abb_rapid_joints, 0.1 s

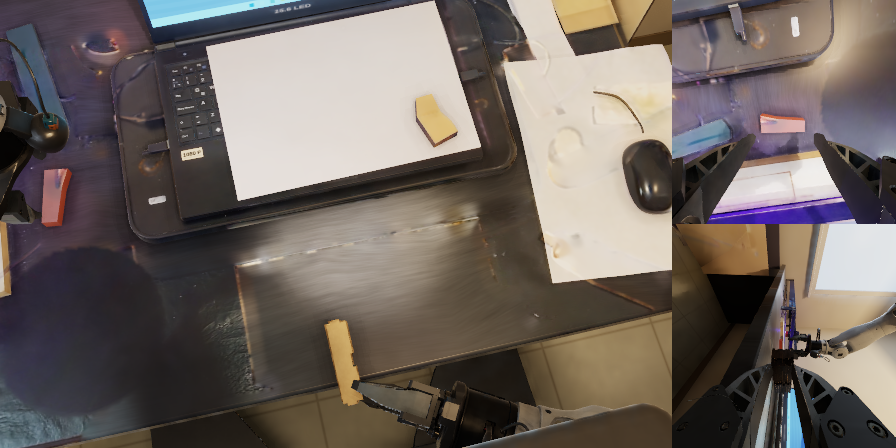R joints -124 -49 54 -97 -92 -8 -41, 169 0 36, 51 86 -5, 1 5 100, 23. L joints 163 63 -107 -71 -52 -1 -43, 476 304 56, 0 1 -100, -99 17 0, 79. Camera 102 39 817, 31 -7 -95, -23 -97 0
T_ROB_R: MoveAbsJ [-123.5,-48.8,54.1,-97.4,-92.5,-8.5,-41.4], vmax, fine, tool0;
T_ROB_R: g_MoveTo 22.9;
T_ROB_L: MoveAbsJ [162.6,62.9,-106.7,-70.6,-52.0,-1.4,-42.5], vmax, fine, tool0;
T_ROB_L: g_MoveTo 78.7;

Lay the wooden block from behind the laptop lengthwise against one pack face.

T_ROB_R: MoveAbsJ [-124.6,-47.2,54.8,-100.7,-93.1,-7.7,-38.6], vmax, fine, tool0;
T_ROB_R: g_MoveTo 9.9;
T_ROB_L: MoveAbsJ [164.6,63.4,-107.0,-69.3,-52.2,-1.6,-42.1], vmax, fine, tool0;
T_ROB_L: g_MoveTo 80.2;
